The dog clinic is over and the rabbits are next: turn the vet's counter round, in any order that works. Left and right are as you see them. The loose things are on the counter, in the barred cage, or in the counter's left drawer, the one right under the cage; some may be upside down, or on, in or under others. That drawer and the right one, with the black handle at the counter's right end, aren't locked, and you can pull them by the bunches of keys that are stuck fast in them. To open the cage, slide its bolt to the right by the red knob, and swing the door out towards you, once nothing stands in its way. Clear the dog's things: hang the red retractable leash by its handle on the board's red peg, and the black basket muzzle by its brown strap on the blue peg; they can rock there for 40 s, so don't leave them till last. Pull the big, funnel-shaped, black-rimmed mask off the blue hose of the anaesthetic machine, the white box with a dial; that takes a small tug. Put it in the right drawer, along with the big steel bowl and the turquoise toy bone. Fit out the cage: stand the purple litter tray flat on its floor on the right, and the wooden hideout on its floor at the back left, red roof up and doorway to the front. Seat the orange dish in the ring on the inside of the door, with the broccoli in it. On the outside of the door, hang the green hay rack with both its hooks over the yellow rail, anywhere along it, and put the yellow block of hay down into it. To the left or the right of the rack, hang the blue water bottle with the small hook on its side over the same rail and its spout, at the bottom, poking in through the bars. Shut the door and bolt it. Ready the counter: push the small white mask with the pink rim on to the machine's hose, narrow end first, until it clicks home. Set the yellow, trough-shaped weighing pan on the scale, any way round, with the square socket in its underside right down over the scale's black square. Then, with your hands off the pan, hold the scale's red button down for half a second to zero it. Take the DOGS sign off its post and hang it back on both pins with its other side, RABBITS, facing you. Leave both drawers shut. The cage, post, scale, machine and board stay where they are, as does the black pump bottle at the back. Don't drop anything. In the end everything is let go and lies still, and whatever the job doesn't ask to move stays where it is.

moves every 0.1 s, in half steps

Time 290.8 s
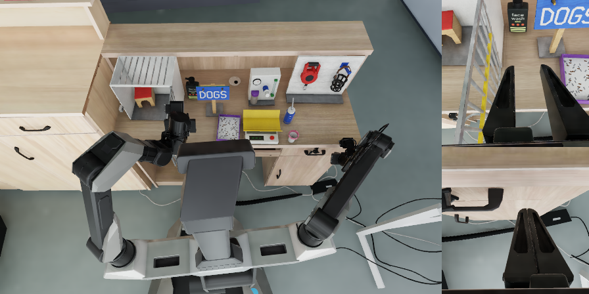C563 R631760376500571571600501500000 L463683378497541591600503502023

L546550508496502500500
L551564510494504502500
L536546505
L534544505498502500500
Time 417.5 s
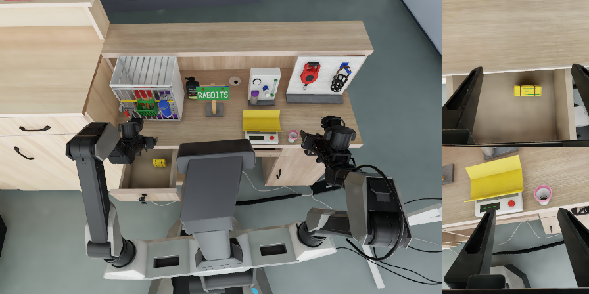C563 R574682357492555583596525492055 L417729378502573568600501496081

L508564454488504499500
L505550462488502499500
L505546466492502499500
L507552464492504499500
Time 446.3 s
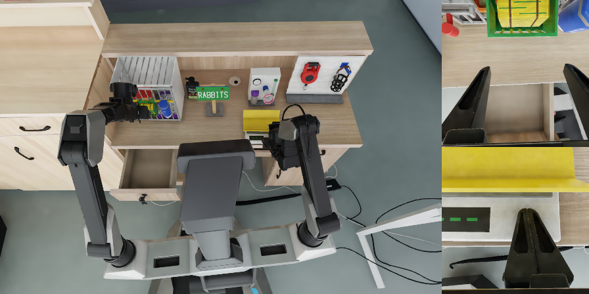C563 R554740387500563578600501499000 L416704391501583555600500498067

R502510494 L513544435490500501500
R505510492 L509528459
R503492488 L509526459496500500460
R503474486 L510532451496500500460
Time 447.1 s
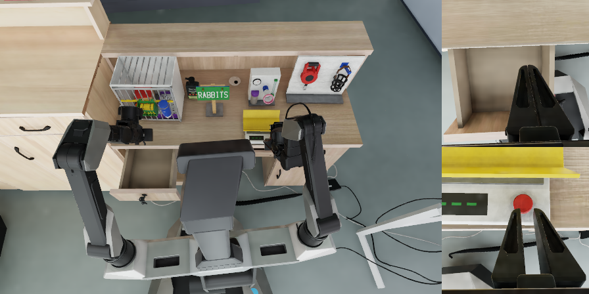C563 R555736381501567574600500499021 L420717373501587549600500499000

R495434461506500502540 L513544435490500501500
R494448479508498503529 L510530457494500502500
R494450479508498503516 L509528461494500500500
R496446472508500503506 L510536451494500500500
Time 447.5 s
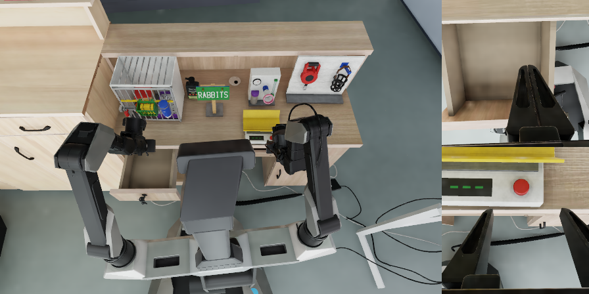C563 R555729374500568574600500500059 L422723364501589545600500499000

R495440463506500502500 L511544435492500501500
R494452479508500503500 L510530457494500502500
R494468498508500503500 L510530457492500499500
R496482504506500502500 L510536453494500500500
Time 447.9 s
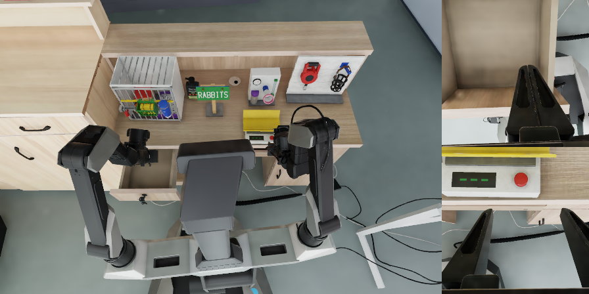C563 R555724370500567574600500500060 L424730355500591542600500500000

R496486506 L511548435490500501500
R496486506 L508532454492500501500
R496486506 L508530456494500500500
R498490504 L510534451496500500500
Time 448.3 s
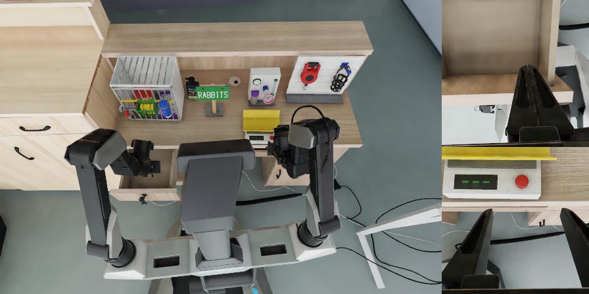C563 R555723370500566575600500500060 L425736347500592539600499500000

R500494502 L511546433490500501500
R500496502 L508532452492500501500
L508530456492502501500
L508536450494500500500
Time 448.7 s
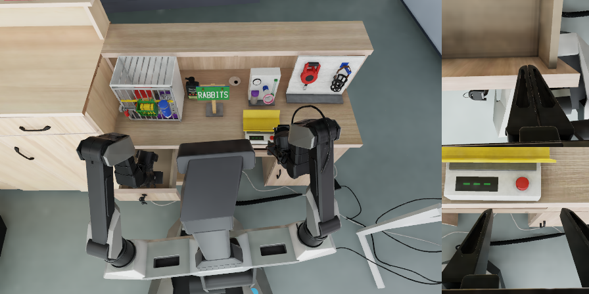C563 R555723371500565576600501500060 L427743337500594534600500501000

L511546435490500501500
L506532452492500501500
L507532458494502502500
L508540452494500500500
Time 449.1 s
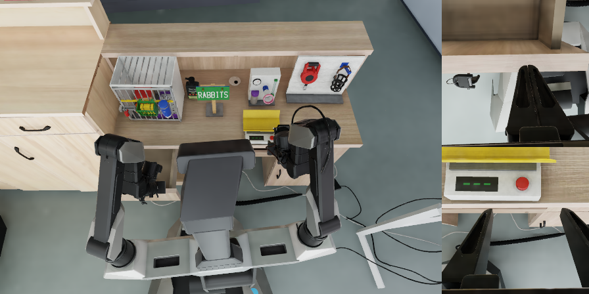C563 R555722371500565576600501500060 L429749329500595531600500501000

L509550437490502501500
L506560452492502501500
L502570472
L499552484
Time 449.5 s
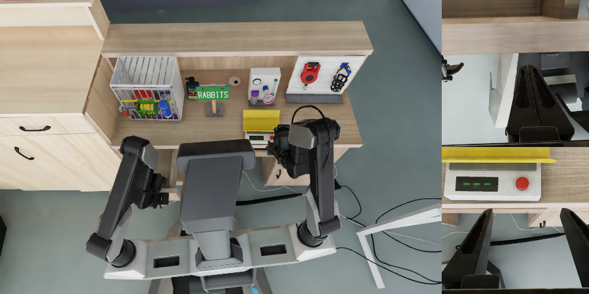C563 R555722371500565576600501500060 L430762320500597526600500500000

L500536506502500502500
L501526532510498501500
L502516554516498499500
L499506566518500499500
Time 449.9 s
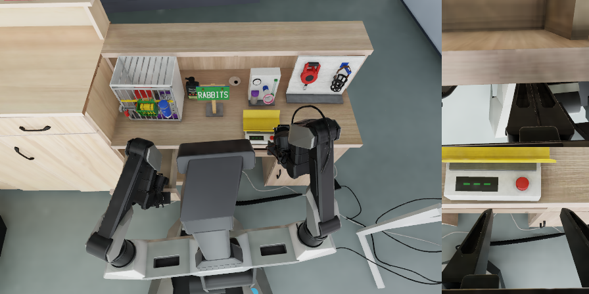C563 R555722371500565576600501500060 L431767324499595530600501499000

L498500578522498500500
L500496594528498498500
L504492581524498498500
L504490581524496498500
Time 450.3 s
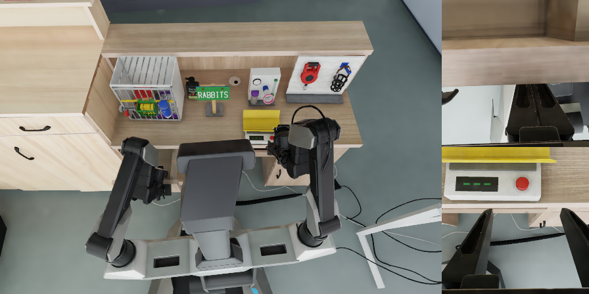C563 R555722371500565576600501500060 L430768335499592539600501499000

L503490587526498498500
L502490572522498498500
L502490576522498498500
L501490582522500500500
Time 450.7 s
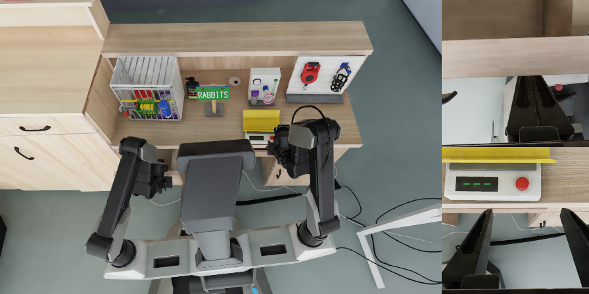C563 R555722371500565576600501500060 L430768346499588548600501499000

L500490570520498498500
L500490576520496498500
L501492582520498500500
L501490568518500499500
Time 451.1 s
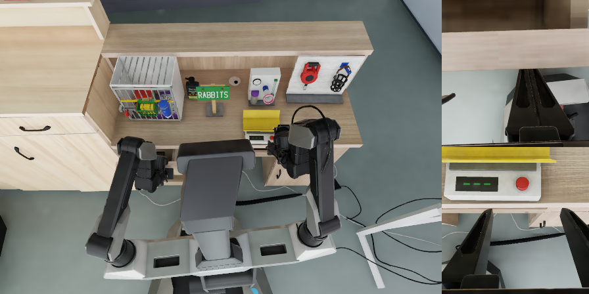C563 R555722371500565576600501500060 L431768359499582557600501500000

L500486574520498498500
L500490578518498497500
L499490568516498499500
L499488564516500499500
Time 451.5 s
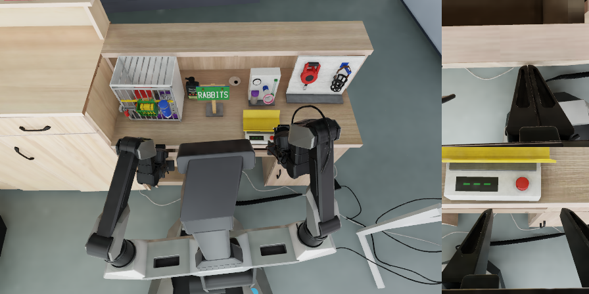C563 R555722371500565576600501500060 L430767370499577563600501500000

L501490558512500499500
L499490556512498499500
L499490540510500499500
L499490534510500499500
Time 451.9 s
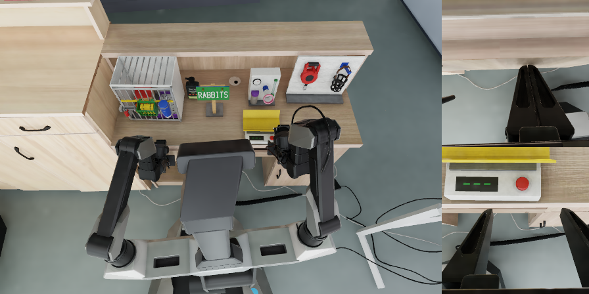C563 R555722371500565576600501500060 L430768376499575566600501500000

L499490534508500499500
L499490534508500499500
L499490532508500499500
L500490524506498498500
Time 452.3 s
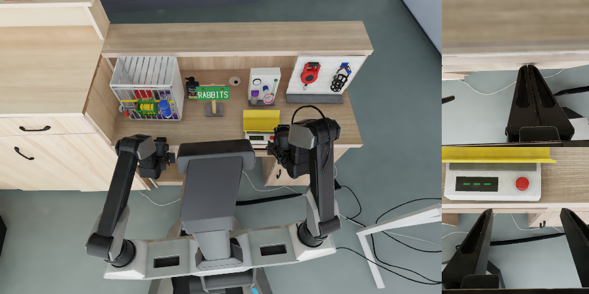C563 R555722371500565576600501500060 L430768380499574568600501500000

L500488524506498498500
L500488526506500498500
L500488530508500499500
L498488526508500499500
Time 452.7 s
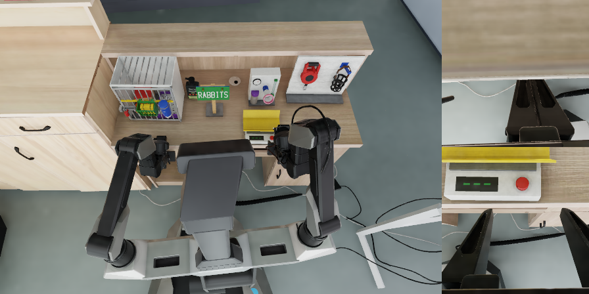C563 R555722371500565576600501500060 L431768382499573568600501500000

L498488520506500498500
L499488516
L499488514
L499488514
L499488514
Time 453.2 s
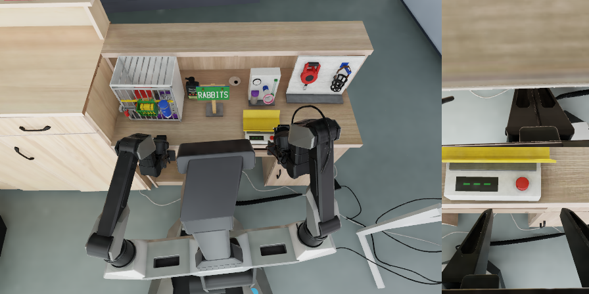C563 R555722371500565576600501500060 L431768383500573569600500500000

L499490512
L499490512
L499490510
L499490514
L499490516
L499490516
